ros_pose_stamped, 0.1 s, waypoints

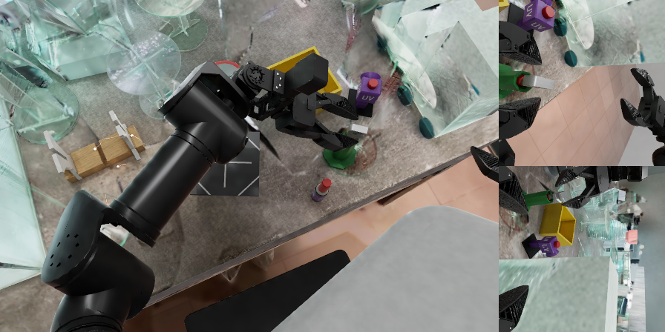R 267 -442 185, 88 38 -28, 40 -92 1, 92. L 366 -243 142, -41 -77 -50, -88 47 0, 44. Camera 171 56 836, 28 -12 -95, -38 -92 0
right_pose: {position: {x: 0.2675, y: -0.4417, z: 0.1850}, orientation: {x: -0.783, y: -0.165, z: -0.588, w: 0.120}}
right_gripper: {position: 0.0924}
left_pose: {position: {x: 0.3657, y: -0.2425, z: 0.1424}, orientation: {x: 0.446, y: -0.742, z: 0.258, w: 0.429}}
left_gripper: {position: 0.0443}

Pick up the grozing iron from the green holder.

left_pose: {position: {x: 0.3642, y: -0.2446, z: 0.1398}, orientation: {x: 0.446, y: -0.741, z: 0.258, w: 0.430}}
left_gripper: {position: 0.0000}
